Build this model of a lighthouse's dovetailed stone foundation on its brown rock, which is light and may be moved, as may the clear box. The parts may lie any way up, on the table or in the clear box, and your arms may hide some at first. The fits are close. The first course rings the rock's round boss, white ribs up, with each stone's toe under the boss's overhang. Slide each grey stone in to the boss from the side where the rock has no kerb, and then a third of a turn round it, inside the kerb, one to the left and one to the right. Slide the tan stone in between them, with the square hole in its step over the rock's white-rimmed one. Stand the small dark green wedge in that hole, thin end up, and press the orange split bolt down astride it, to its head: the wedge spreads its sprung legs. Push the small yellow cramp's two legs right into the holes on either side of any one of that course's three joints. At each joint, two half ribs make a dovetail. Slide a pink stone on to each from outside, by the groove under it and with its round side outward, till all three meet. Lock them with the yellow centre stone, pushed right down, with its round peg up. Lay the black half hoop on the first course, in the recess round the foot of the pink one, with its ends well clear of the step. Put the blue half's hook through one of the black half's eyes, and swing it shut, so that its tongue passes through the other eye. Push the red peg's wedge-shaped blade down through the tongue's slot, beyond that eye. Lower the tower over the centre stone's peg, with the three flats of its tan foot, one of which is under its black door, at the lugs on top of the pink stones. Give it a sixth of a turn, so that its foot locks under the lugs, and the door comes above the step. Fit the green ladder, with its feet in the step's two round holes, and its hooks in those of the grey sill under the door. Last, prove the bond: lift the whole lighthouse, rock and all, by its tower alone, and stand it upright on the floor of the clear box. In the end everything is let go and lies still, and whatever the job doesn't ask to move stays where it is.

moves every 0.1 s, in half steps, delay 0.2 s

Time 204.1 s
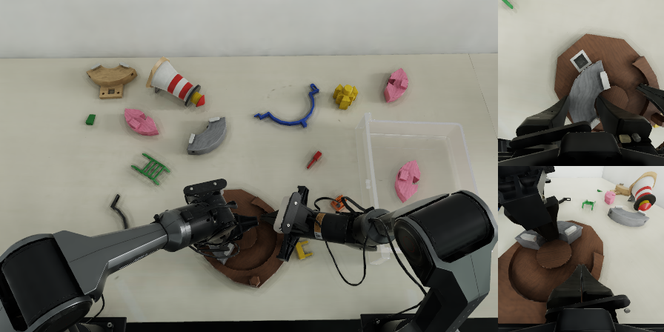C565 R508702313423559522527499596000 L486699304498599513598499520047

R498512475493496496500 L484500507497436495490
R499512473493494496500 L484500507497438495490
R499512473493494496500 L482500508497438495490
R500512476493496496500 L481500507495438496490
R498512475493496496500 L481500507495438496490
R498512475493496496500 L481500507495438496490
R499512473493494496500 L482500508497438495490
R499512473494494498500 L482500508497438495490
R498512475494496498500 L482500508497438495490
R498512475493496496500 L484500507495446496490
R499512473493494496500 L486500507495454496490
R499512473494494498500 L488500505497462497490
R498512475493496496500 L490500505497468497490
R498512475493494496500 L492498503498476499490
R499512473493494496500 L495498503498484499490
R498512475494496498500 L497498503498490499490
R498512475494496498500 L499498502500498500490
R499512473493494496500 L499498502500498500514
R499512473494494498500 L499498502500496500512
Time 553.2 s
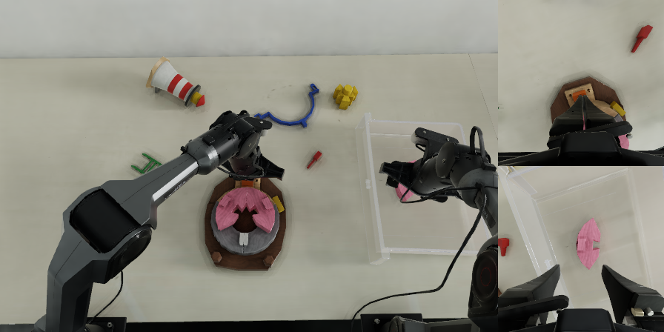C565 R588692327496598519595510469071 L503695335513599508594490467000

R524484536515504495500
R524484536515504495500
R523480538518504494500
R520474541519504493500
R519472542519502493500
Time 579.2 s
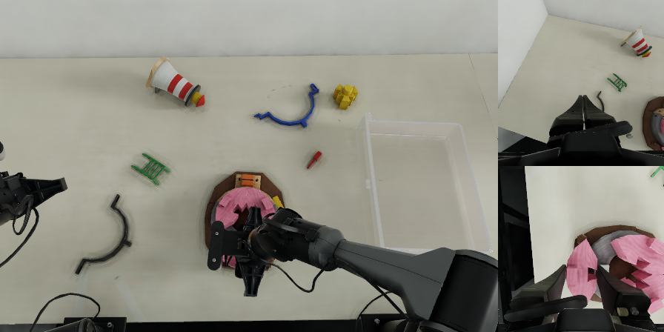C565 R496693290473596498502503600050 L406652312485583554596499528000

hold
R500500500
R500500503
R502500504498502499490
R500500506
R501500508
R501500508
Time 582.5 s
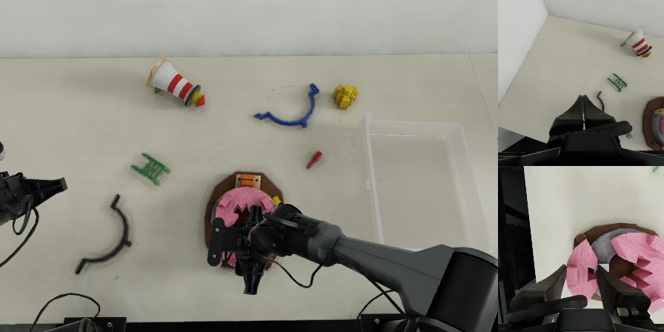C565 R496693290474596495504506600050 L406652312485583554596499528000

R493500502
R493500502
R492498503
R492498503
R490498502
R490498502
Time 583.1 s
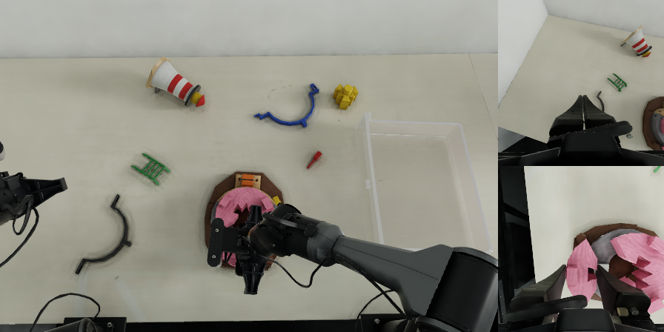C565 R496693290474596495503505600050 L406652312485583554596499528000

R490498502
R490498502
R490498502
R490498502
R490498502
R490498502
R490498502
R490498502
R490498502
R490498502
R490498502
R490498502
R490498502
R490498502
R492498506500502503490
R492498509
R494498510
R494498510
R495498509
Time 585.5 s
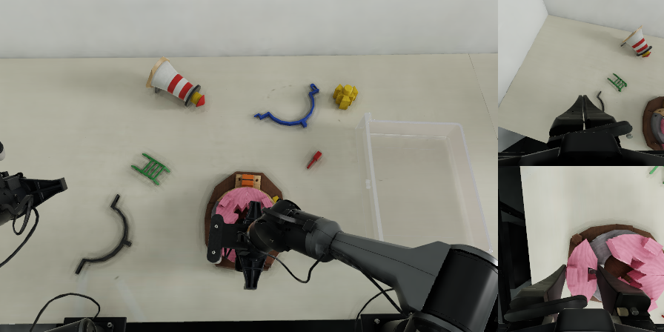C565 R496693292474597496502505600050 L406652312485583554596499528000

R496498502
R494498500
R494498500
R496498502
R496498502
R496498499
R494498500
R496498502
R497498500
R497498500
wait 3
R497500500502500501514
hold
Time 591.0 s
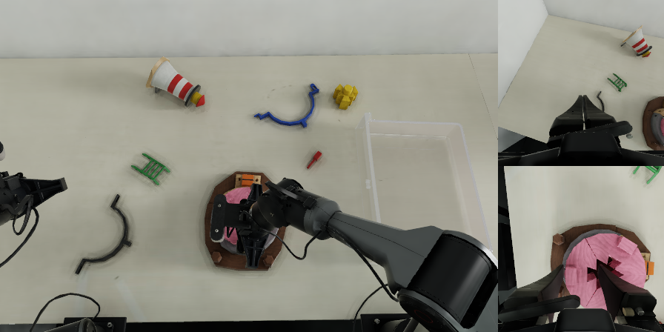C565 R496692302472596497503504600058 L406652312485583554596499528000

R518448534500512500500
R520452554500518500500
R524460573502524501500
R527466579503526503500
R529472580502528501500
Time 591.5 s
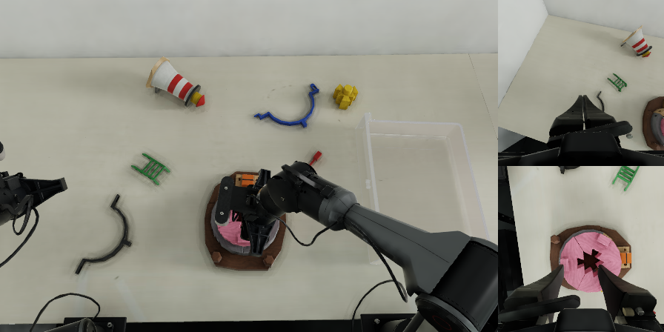C565 R499682309470595499512505599058 L406652312485583554596499528000

R532480580502528501494
R535486580499528502494
R536488581500528503500
R527492555500518500500
R528492553500520500500
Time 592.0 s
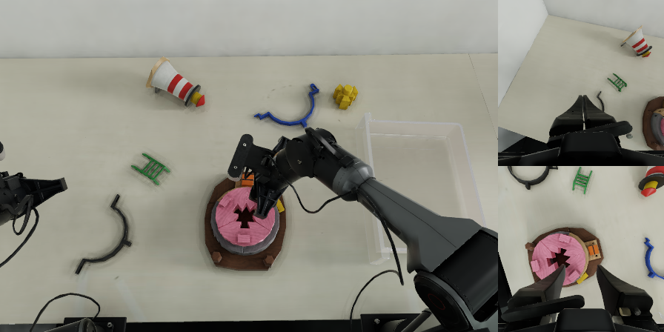C565 R506677328467594509533503594053 L406652312485583554596499528000

R533494560499522502500
R543492573500526503500
R531496553500518500500
R532496551499518502495
R536496557500522503495
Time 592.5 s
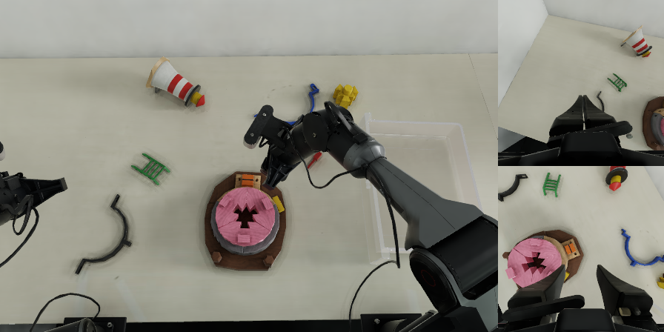C565 R513676339467593515546502589053 L406652312485583554596499528000

R547496569500526503500
R534496550500520503500
R537496550500520503500
R543498555502520504500
R552498568502524504500
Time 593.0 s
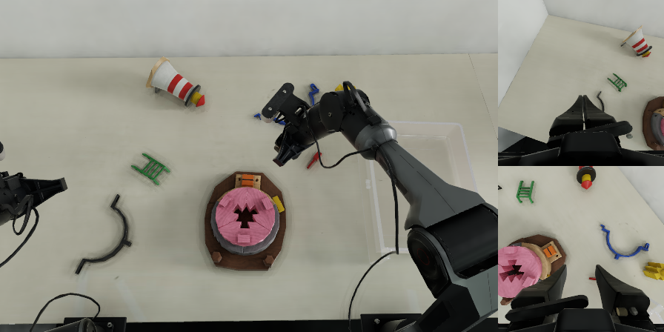C565 R521676351468592521559502581049 L406652312485583554596499528000

R538498551502518504500
R539498549502520504500
R545498552502522504500
R556498564503526505500
R542498549505520504500
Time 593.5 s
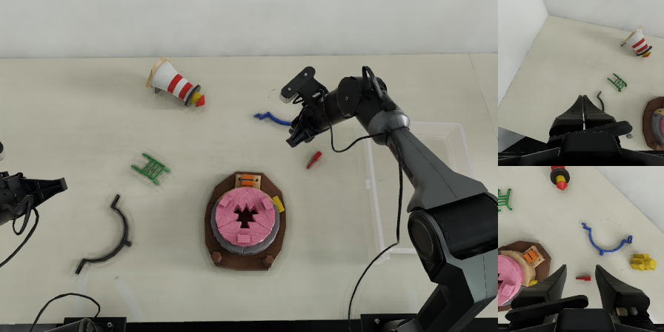C565 R530676360469592525568503573049 L406652312485583554596499528000

R543500548505518504500
R548500552505520504500
R562502560505524504500
R546500545505520504500
R549502544505518504500
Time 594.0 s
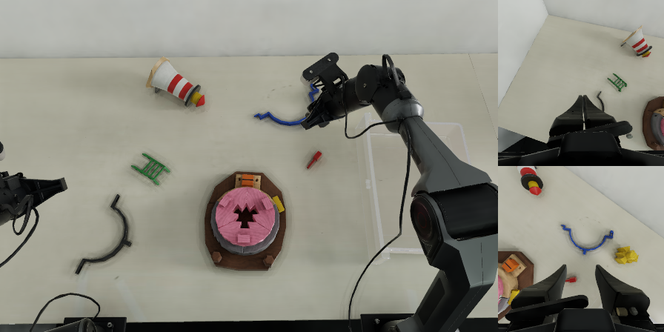C565 R541677370471590532578503563049 L406652312485583554596499528000

R553504548505520504500
R565506556506524505500
R549504542505518504500
R546508539505516504500
R546510539505516504500
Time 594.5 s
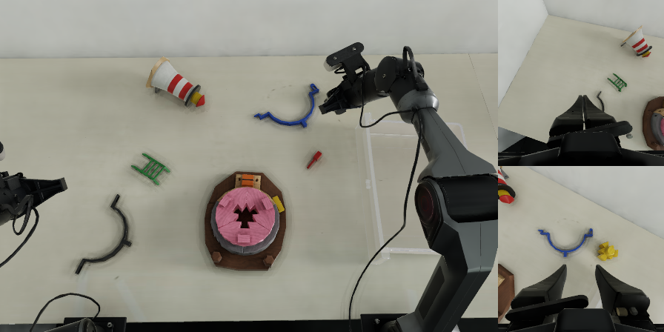C565 R553679378474589537586503551049 L406652312485583554596499528000

R547510540505516504500
R543508536503516503500
R529504527503512503500
R520506523503510503500
R516508521504506501500
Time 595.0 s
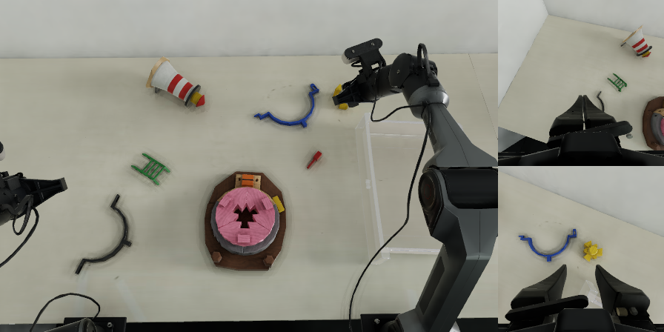C565 R561682384476588541590505543049 L406652312485583554596499528000

R516508521503506500500
R513508522503506500500
R512506520503506500500
R513506519503506500500
R514506517503506500500
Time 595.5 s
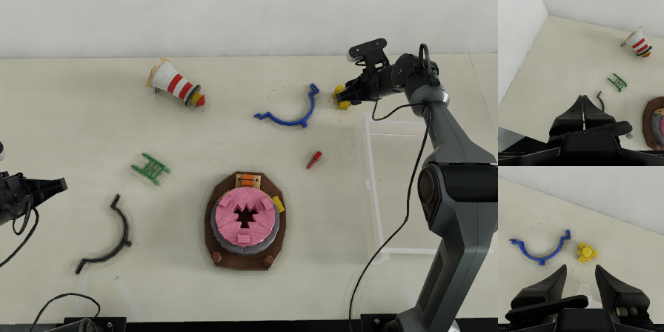C565 R563684387477588542591505541049 L406652312485583554596499528000

R513504516
R509502511
R506498508
R506496508
R505496507
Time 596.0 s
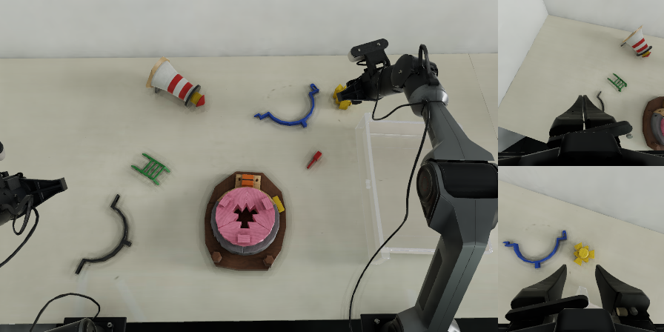C565 R565686388477588543592505539049 L406652312485583554596499528000

R505496507
R503496505
R503498505
hold
hold
hold
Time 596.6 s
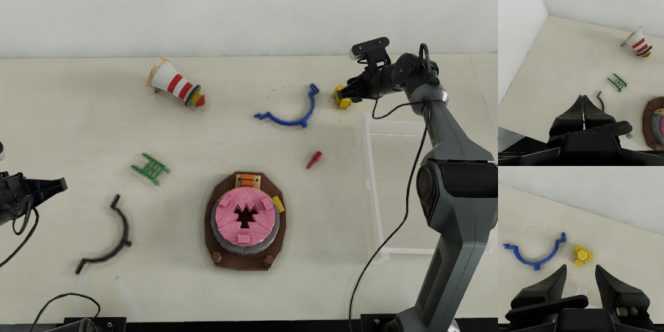C565 R565685389478587544592505538049 L406652312485583554596499528000

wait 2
R494514510
R489524522
R489522519500498500500
R484522518
R483520517
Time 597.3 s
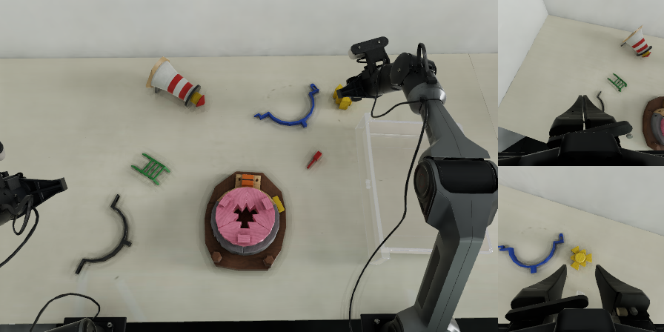C565 R565689391478587543593505537049 L406652312485583554596499528000

R484516515
R484516513
R485514511
R485512511
R486508507
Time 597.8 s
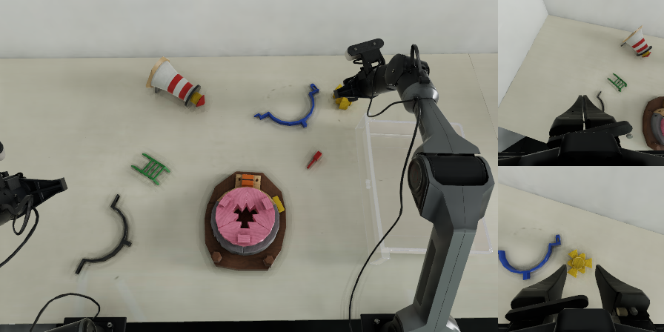C565 R565693394478587543593505537049 L406652312485583554596499528000

R486510507
R486510507
R488510508
R488506505
R487502502
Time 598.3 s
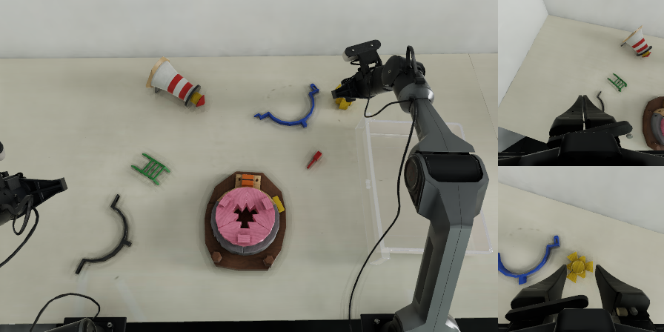C565 R564695396478587543593505537049 L406652312485583554596499528000

R487498502
R489498501
R489498501503498500462
R489498501503498500462
R490500499500498500477
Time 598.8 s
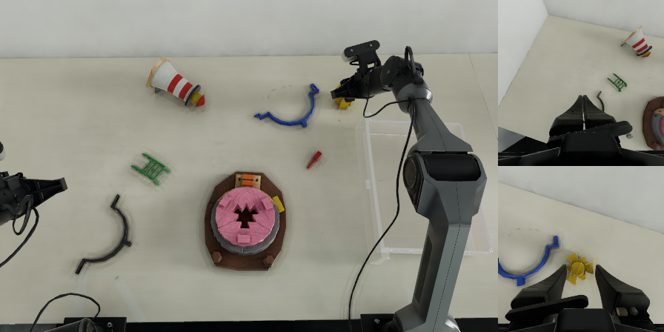C565 R564695396478587544593504537034 L406652312485583554596499528000

R495500496500498500489
R498500496500500500489
R498500496500500500489
hold
hold
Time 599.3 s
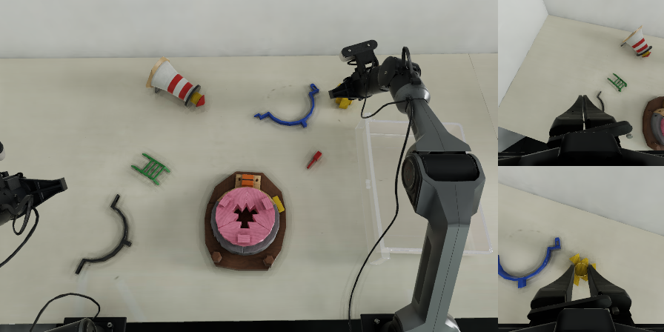C565 R563695396478587545592504538022 L406652312485583554596499528000

hold
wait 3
R498480499
R497462500
R471442488497498500490
R443426480
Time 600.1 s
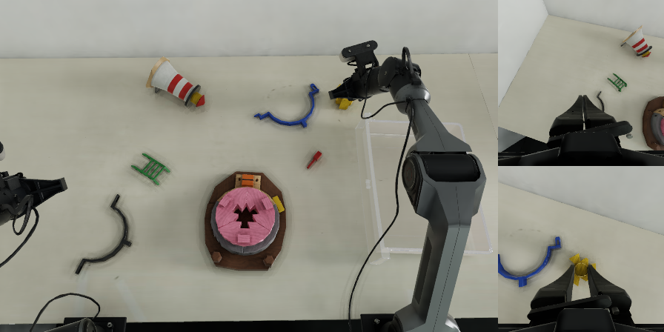C565 R563695395478587543592504538022 L406652312485583554596499528000

R427430472497496500490
R421440467
R426454463496498499490
R452472473
R455478470
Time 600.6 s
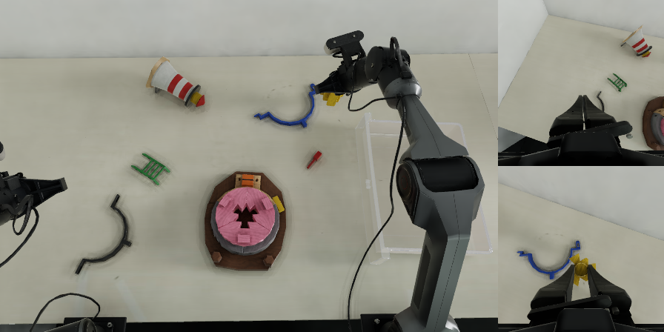C565 R549683390477588541591505541022 L406652312485583554596499528000

R452478461496502499490
R441472455
R452474467
R453476463498500499490
R451478456
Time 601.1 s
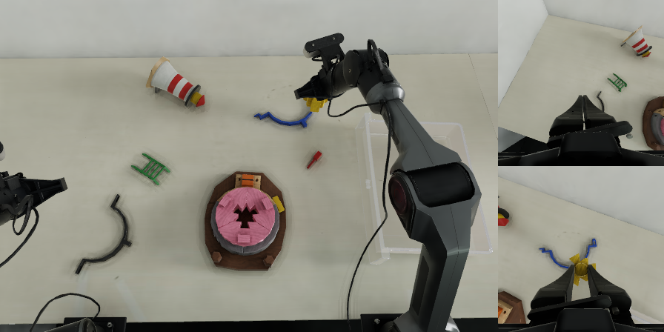C565 R537678382478589539591505541022 L406652312485583554596499528000

R446476449
R459480462
R457480461498500499490
R457480452
R452478443
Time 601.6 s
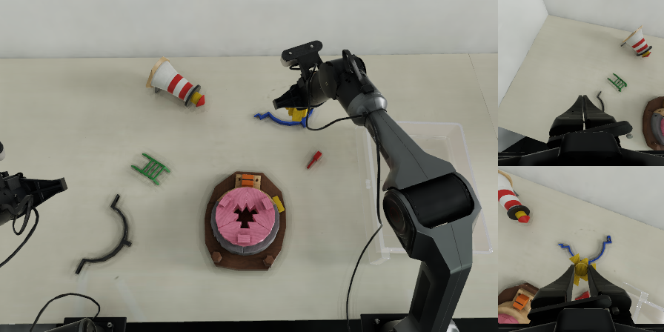C565 R527675373478590538591504542022 L406652312485583554596499528000

R463482458
R462484455
R462484446501500498490
R457482437
R465484457
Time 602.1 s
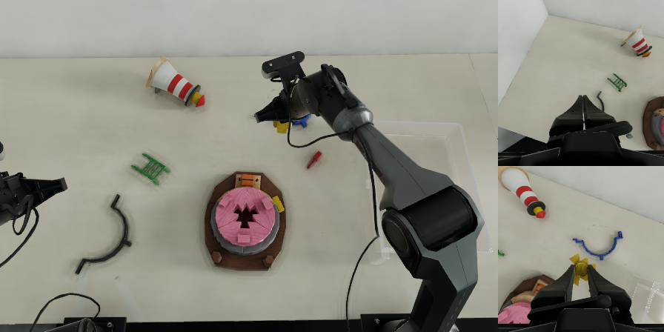C565 R518672362479591537591504541022 L406652312485583554596499528000

R467484456
R467484446504500498490
R464484435
R469486453
R473488451506500502490
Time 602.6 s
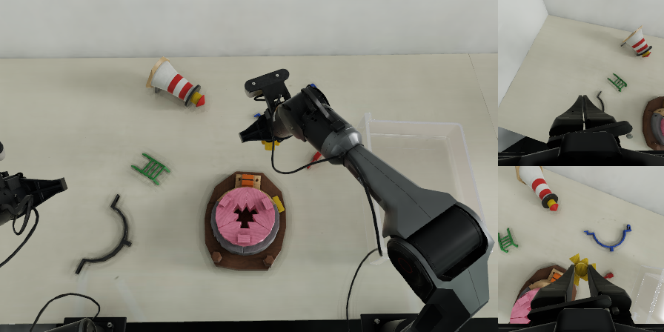C565 R510670350481591537590502543022 L406652312485583554596499528000

R474488444506500502490
R471488433506500502490
R472488453506500502490
R476490451507500504490
R478494442509498505490
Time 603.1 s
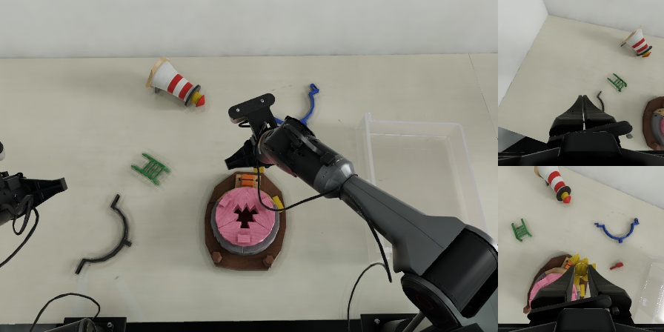C565 R504668336480590539590501544022 L406652312485583554596499528000

R478496431509498505490
R479494451506498505490
R483498452506498505490
R486504451508496506490
R488506450508496506490
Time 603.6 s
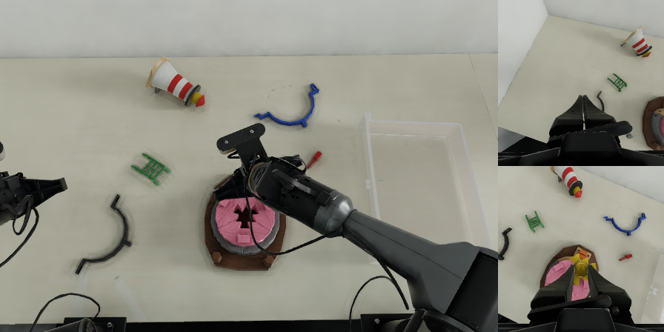C565 R501668324478588541589501545022 L406652312485583554596499528000

R485504456506496508490
R489500472505498507490
R492504482503498505490
R493508486
R493510489
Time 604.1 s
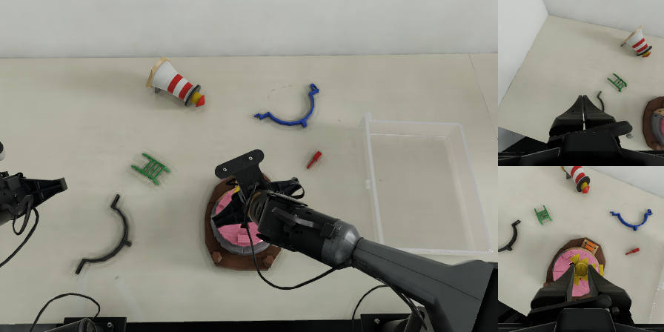C565 R500671314475587543588502548022 L406652312485583554596499528000

R495510490
R494508492
R494506492503498503490
R494506492
R494504495502498504490
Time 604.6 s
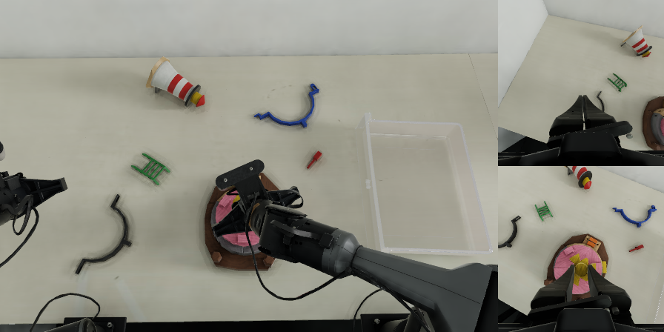C565 R500674311475587543588502548022 L406652312485583554596499528000

R496500499
R496496502
R495494503
R495496503
R495496503
